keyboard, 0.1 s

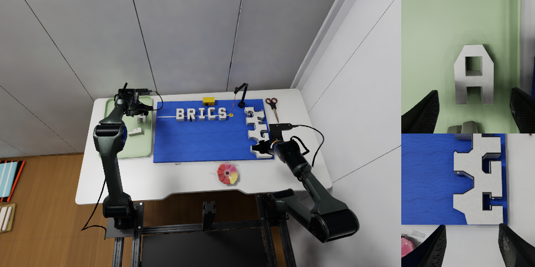R 286 883 418, -3 87 49, 100 0 6, 50. L -318 991 648, -3 98 21, 100 2 6, 63. Camera 1057, 0 88 47, 100 0 0

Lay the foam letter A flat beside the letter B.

R> x1 L> f10
